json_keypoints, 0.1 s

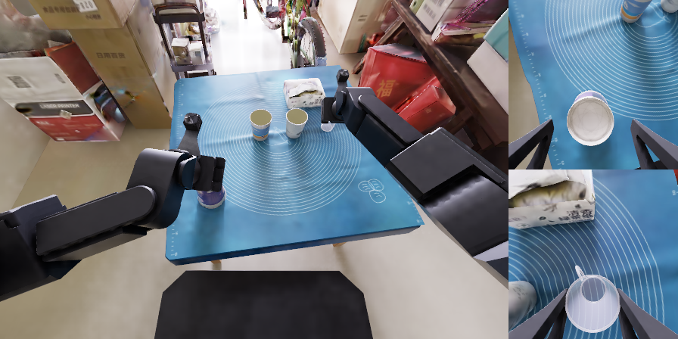R 718 -213 61, 51 0 -86, -1 -100 -1, 49. L 472 144 147, 49 -10 -87, -17 -98 2, 81. Base. Camera 219 25 588, 50 0 -86, 0 -100 0
{"right": {"points": [657.2, -213.1, 164.5, 718.2, -178.5, 61.3, 717.8, -247.2, 60.8]}, "left": {"points": [413.7, 156.4, 250.7, 463.7, 94.6, 147.7, 481.2, 193.7, 145.9]}, "base": [0.0, 0.0, 0.000]}

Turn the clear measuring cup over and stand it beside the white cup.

{"right": {"points": [657.9, -213.9, 158.9, 719.3, -180.9, 55.7, 718.6, -247.2, 55.4]}, "left": {"points": [412.1, 155.6, 246.8, 461.4, 93.3, 143.5, 479.6, 193.4, 141.9]}}
